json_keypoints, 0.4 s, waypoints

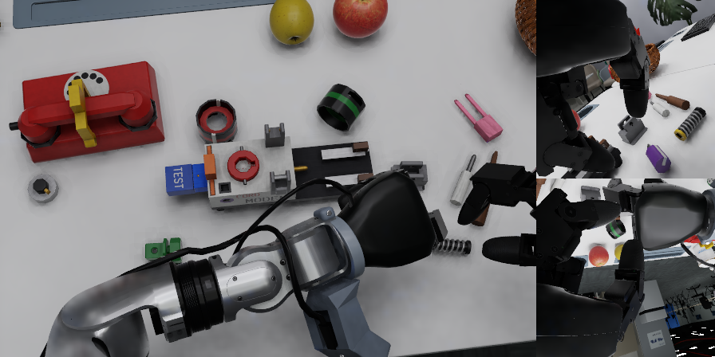R 195 -171 207, 10 57 -82, 66 57 48, 27, tips 4 66 127, 3 100 122, -41 42 60. L 230 -111 78, 34 -7 -94, -5 99 -9, 42, tips 3 -58 120, 0 -114 127, -40 -49 61. Camera 54 30 776, 34 -3 -94, -8 -100 0
{"right": {"points": [182.6, -239.2, 305.5, 179.1, -184.7, 196.1, 210.4, -157.5, 218.9], "thumb": [4.2, 66.1, 127.4], "index": [2.9, 100.4, 122.4], "middle": [-40.9, 41.8, 59.8]}, "left": {"points": [189.5, -102.3, 190.7, 228.5, -80.1, 75.2, 231.4, -141.6, 80.9], "thumb": [3.4, -58.4, 120.2], "index": [-0.3, -113.8, 126.6], "middle": [-39.6, -48.8, 60.6]}}

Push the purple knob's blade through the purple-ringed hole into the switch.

{"right": {"points": [182.6, -239.0, 305.7, 177.5, -185.9, 195.0, 212.1, -155.7, 220.4], "thumb": [4.4, 66.9, 127.2], "index": [3.0, 99.8, 122.3]}, "left": {"points": [170.3, -119.9, 142.1, 238.8, -98.5, 40.0, 215.2, -162.3, 33.6], "thumb": [3.6, -59.2, 120.1], "index": [-0.2, -113.4, 126.5]}}
